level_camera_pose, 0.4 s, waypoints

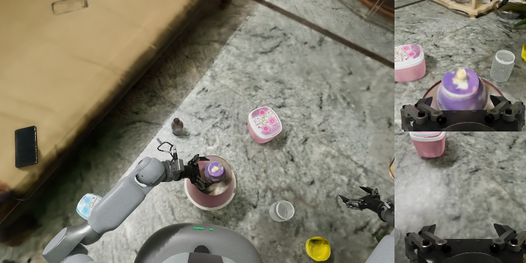R 646 1138 183, -17 84 52, 93 -3 36, 97. L 61 1089 257, 75 64 15, 19 0 -98, 97. Camera 1391, 0 93 37, 100 0 0
R662784296483584552593497536097 L515772314575564515519500402097

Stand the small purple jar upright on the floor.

L521778315575564516521500402097
